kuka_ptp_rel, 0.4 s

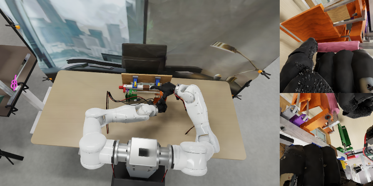R joints -65 -56 72 -98 -30 -32 51, 457 -97 233, -31 46 -83, -87 -49 6, 92, tips -72 -87 202, -64 -212 199, -21 -125 110, -6 -125 109, 8 -117 98. L joints 40 -71 -3 -92 120 -23 -15, 449 -122 116, 70 12 -70, 15 -99 -1, 11, tips -6 134 201, 0 150 192, -19 123 108, -9 124 94, 8 116 92. Camera -135 20 1262, 50 2 -86, 7 -100 2

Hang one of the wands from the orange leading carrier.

R: GRIP(94.2)
L: PTP_REL {A1 0.29, A2 -0.28, A3 0.42, A4 1.13, A5 0.48, A6 0.85, A7 0.53}
L: GRIP(0.0)
